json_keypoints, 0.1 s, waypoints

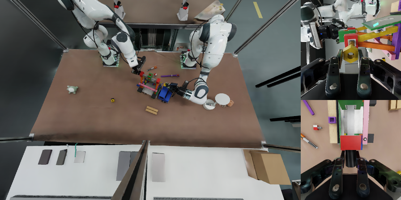R 352 -94 283, 4 18 -98, 91 -42 -4, 24. L 476 163 279, -43 -90 1, 5 -3 -100, 30. Camera 877 25 1053, -31 0 -95, -2 100 0
{"right": {"points": [346.9, -116.1, 400.6, 332.0, -84.9, 283.6, 372.1, -103.2, 282.0]}, "left": {"points": [527.6, 271.5, 277.9, 477.9, 162.0, 254.1, 475.1, 163.8, 303.7]}}

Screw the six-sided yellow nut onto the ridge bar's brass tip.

{"right": {"points": [347.8, -117.1, 400.3, 342.4, -90.0, 283.1, 360.7, -98.2, 282.1]}, "left": {"points": [513.6, 260.4, 276.2, 463.8, 151.4, 265.2, 463.7, 151.2, 285.2]}}
